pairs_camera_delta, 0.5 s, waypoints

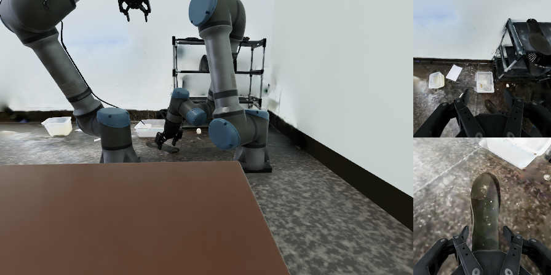R -206 48 1147, -31 77 55, 71 -20 68, 83. L -350 -593 1136, -4 62 78, 100 -1 6, 84. Camera 392, 0 -96 -29

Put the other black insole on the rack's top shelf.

R: position x=+0 y=+1 z=+1 rotation rx=+0.0 ry=-0.4 rz=-0.1 grip=-39 | L: position x=+0 y=+0 z=+0 grip=-1
